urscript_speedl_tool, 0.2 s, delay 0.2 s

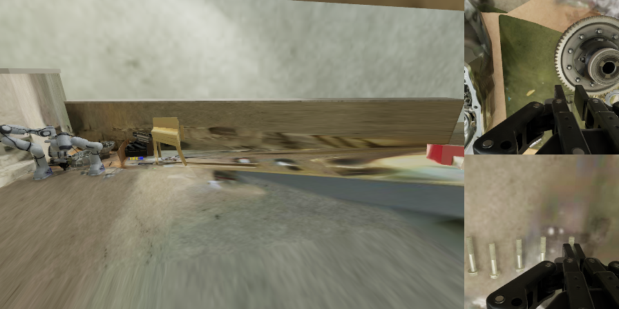R -2193 1207 2549, -15 99 -3, -97 -16 -18, 5. L -2390 1015 2754, 0 100 0, -98 0 -19, 17. Camera 1229, 0 36 93, 100 0 0

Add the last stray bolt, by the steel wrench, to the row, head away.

speedl(in_tool([0.001, -0.001, -0.008, 0.00, 0.00, 0.00]), a=5) # right
rq_move(207) # right
speedl(in_tool([0.000, 0.000, 0.000, 0.00, 0.00, 0.00]), a=5) # left
rq_move(205) # left
